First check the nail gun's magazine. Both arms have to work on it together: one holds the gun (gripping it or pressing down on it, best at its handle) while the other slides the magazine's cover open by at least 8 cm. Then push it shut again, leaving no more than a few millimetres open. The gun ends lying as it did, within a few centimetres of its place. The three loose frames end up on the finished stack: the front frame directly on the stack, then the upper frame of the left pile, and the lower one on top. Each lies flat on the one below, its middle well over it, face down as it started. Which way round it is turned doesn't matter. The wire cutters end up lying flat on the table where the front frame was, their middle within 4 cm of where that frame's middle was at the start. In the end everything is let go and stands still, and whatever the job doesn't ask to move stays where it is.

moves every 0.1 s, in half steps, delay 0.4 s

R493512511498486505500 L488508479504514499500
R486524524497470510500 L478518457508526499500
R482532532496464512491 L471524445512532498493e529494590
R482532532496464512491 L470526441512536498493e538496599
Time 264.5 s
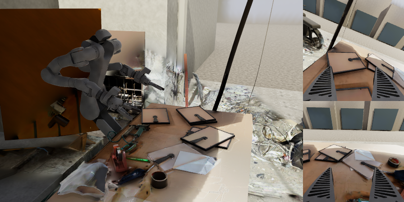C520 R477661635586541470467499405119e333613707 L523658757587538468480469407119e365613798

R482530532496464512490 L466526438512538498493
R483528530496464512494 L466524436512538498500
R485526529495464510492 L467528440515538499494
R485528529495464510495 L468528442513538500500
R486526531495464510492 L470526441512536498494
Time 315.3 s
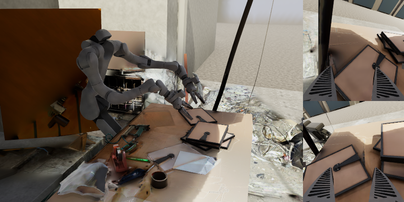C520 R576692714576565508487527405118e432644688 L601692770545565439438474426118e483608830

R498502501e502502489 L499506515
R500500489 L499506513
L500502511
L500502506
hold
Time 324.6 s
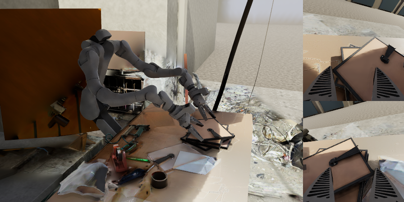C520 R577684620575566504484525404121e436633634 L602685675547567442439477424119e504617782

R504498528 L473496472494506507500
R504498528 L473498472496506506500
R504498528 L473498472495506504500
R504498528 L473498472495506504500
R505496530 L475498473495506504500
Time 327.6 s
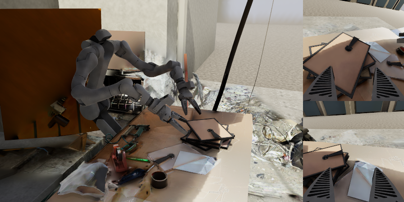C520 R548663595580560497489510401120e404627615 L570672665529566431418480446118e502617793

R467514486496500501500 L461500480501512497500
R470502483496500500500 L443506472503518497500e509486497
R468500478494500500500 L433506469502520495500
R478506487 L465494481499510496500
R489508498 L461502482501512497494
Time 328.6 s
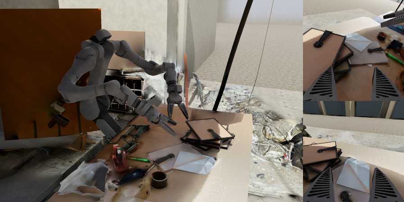C520 R533661584582557493491501400120e386623613 L543676653513568428406486469113e505613791

L431512470500522496500
L461502480499512498500
L461504480501512497494
L444514474502518495494
L433514469500522496500
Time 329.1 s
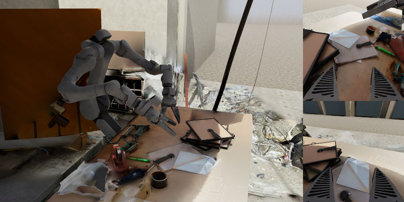C520 R532661584582557493491500400120e386623613 L530680648504570428402489484104e506611788

L460502478499514498500
L461504480501512497494
L446514475503516497494
L431514470501520497500
L463504480499514498500
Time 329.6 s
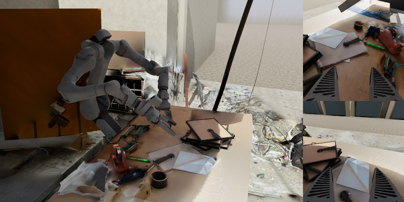C520 R532661584582557493491500400120e386623613 L517683642496571429400492498098e507611783

L461506480501514497493
L448512474502516495493
L431512468501520497500
L458506479499514498500
L461506480499514498494
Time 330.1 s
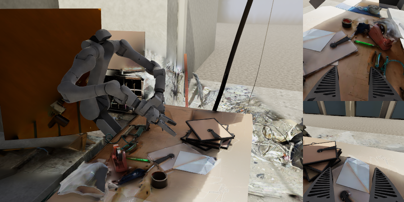C520 R532661584582557493491500400120e386623613 L505687638488572432401494511090e508610777

L446514475503518497494
L433514469503520497500
L459502477499512498500
L463502482499510498494
L459510481501514497494
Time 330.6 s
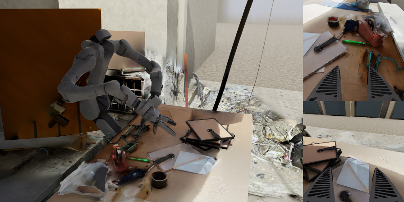C520 R532661584582557493491500400120e386623613 L492691633480574436403496525080e508608769

L454508481501514497500
L467504480499510498500e490504474
L471504485499508498500
L478504493
L481504494500506500500
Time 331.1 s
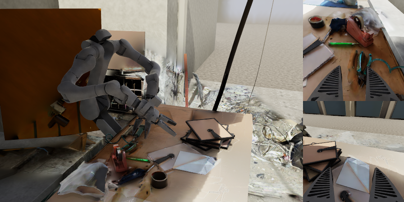C520 R532661584582557493491500400120e386623613 L480694628474576440407498537073e507607760

L483504494
L486500492500504500500
L487502494
L489502493502504499500
L489502493
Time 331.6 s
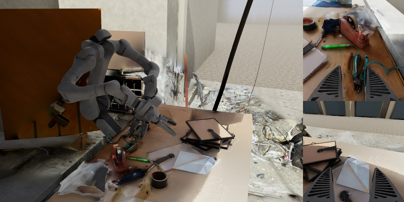C520 R532661584582557493491500400120e386623613 L474696625471576442410499543073e505607755

L489498493499504498500
L490500495
L492500496
L497500497
hold
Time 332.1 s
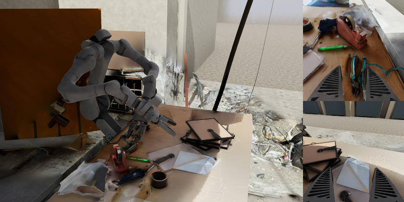C520 R532661584582557493491500400120e386623613 L472697624470577443411499545073e505607753

hold
hold
hold
L493512486500502500470
L487526471500504500470
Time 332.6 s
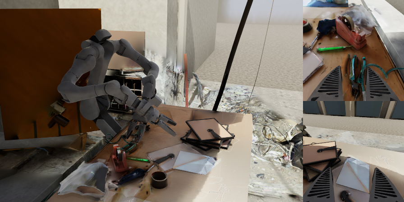C520 R532661584582557493491500400120e386623613 L471697624470577443411499546073e504607752

L485526471500504500478
L488522479498502501492
L491522486
L493524492
L493524494
L494524496
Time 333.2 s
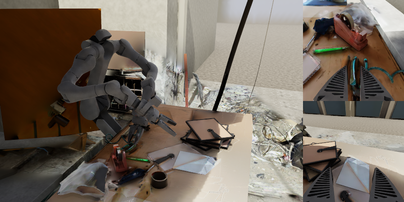C520 R532661584582557493491500400120e386623613 L470701619469577444412500548034e501607747

L493514498500500500469
L496504500500500500469
L498500501500500500484
L498500501500500500484
L498500501500500500485
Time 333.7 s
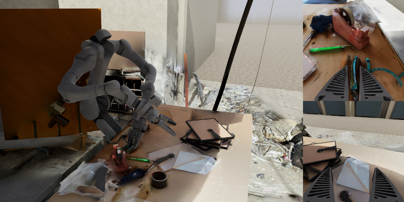C520 R532661584582557493491500400120e386623613 L469707617469576443412500548024e499609744

L520498491
L541496483
L541460491
L527426503
L512422509
L510436511
L507464508e509496512
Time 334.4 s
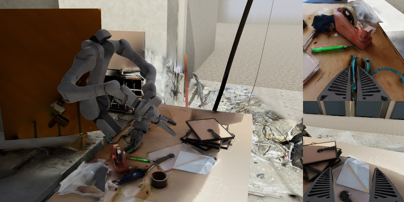C520 R532661584582557493491500400120e386623613 L472706616469576444413500548016e499607743

L505488502e500504504
L497502503
hold
hold
L506492528501496502490
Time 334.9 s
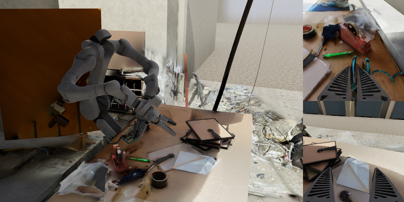C520 R532661584582557493491500400120e386623613 L475692617469576443413501548016e504602746

L515484552501492502490
L524484566500488500490
L526486569502488499490
L522488573503488501490
L516494543500492500490
L515500546500492500490
